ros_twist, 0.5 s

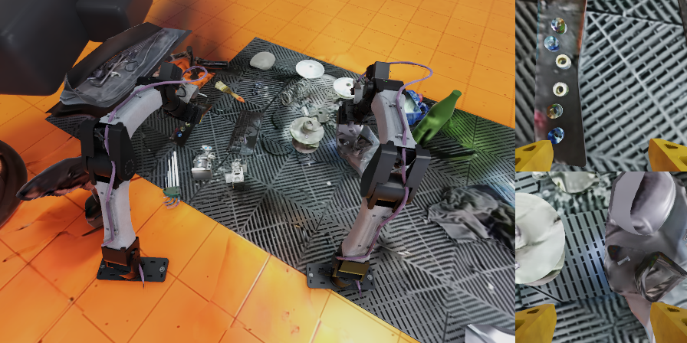R 466 -361 186, 44 0 -90, -1 -100 0, 59. L 513 208 127, 45 -16 -88, -33 -94 0, 60. Camera -173 -49 848, 54 0 -84, 3 -100 2

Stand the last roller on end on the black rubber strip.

right_twist: {linear: {x: 0.000, y: 0.000, z: 0.000}, angular: {x: 0.00, y: 0.00, z: 0.00}}
right_gripper: {position: 0.060}
left_twist: {linear: {x: 0.000, y: 0.000, z: -0.001}, angular: {x: 0.00, y: 0.00, z: 0.00}}
left_gripper: {position: 0.060}
